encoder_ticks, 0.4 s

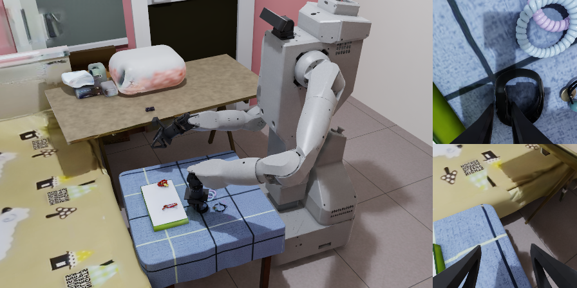R joints -6 -3 12 102 -36 -44 -55, 634 -210 164, 71 -34 -61, -43 -90 -1, 58. L joints 58 43 -92 -86 -5 16 61, 535 146 20, -7 -14 -99, -90 45 0, 21. Camera 948 1490 1322, -29 -77 -56, -94 35 0
1984,2010,2187,3213,1633,1553,1419,58,2711,2539,1005,1069,1988,2230,2743,21

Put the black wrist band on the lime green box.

1984,2010,2187,3213,1633,1553,1419,59,2706,2546,1030,1053,1981,2234,2761,3
